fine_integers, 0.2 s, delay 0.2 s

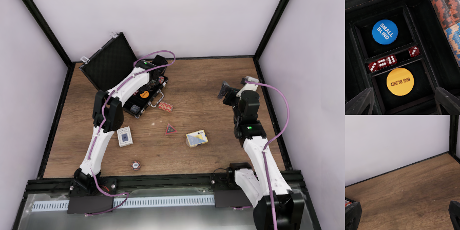R 331 -310 261, 97 -7 -25, -14 -95 -29, 89. L 488 89 92, 43 31 -85, 58 -81 0, 62. Camera -162 -44 923, 49 -1 -87, -4 -100 -1
33058,-31005,26071,-23377,4394,-18245,8880,48849,8864,9185,-27283,-8778,-7895,6180

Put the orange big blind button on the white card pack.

33059,-31005,26077,-23376,4393,-18247,8880,48627,9109,9164,-27135,-8758,-7735,6056
